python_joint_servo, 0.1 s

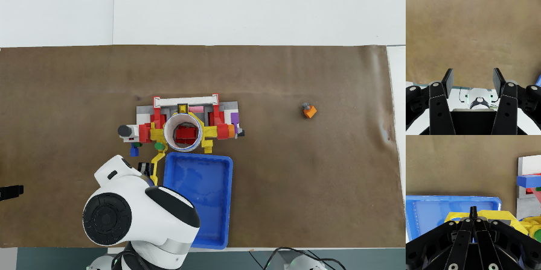R joints 30 24 30 -83 -12 110 -24, 396 167 209, 3 10 -99, 100 -7 3, 0. L joints -38 -37 31 -125 19 92 -14, 388 484 308, 0 1 -100, 9 -100 -1, 58. Camera 459 2 858, 12 0 -99, -1 -100 0
right.servo_j([0.523, 0.416, 0.519, -1.445, -0.210, 1.923, -0.419])
right.gripper.move(0.000)
left.servo_j([-0.667, -0.653, 0.550, -2.178, 0.334, 1.612, -0.246])
left.gripper.move(0.058)

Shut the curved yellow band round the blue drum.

right.servo_j([0.456, 0.336, 0.559, -1.537, -0.189, 1.850, -0.744])
left.gripper.move(0.059)
